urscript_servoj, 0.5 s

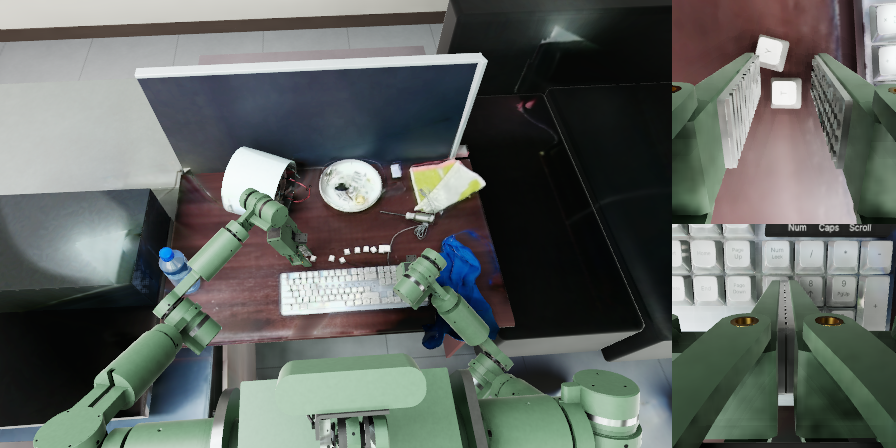R joints 127 -103 49 91 6 -116 -136, 434 -214 41, 26 0 -97, 1 -100 0, 0. L joints -139 -105 134 -50 -39 84 52, 534 73 23, -3 -34 -94, -100 8 0, 28. Camera -30 21 1201, 50 -3 -87, -7 -100 0
servoj([2.2183, -1.7978, 0.8581, 1.5968, 0.1011, -2.0302, -2.3675]) # right
rq_move(255) # right
servoj([-2.4301, -1.8334, 2.3322, -0.8704, -0.6872, 1.4582, 0.9072]) # left
rq_move(171) # left

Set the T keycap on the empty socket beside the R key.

servoj([-2.4285, -1.8354, 2.3325, -0.8595, -0.6862, 1.4495, 0.9130]) # left
rq_move(228) # left
